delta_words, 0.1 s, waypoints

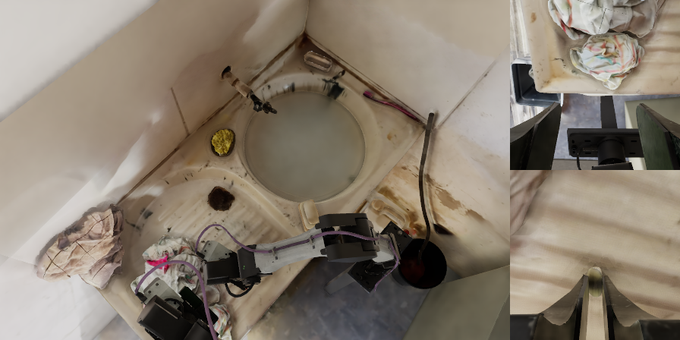R -38 1218 151, -25 96 11, 47 2 88, 12. L -148 999 16, -30 92 27, 69 1 73, 66. Camera 1214, 0 93 37, 100 0 0

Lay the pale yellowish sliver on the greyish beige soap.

R right 40 up 67 away 24 cw 6 tipleft 4 close 12 L right 0 tipaway 0 close 1
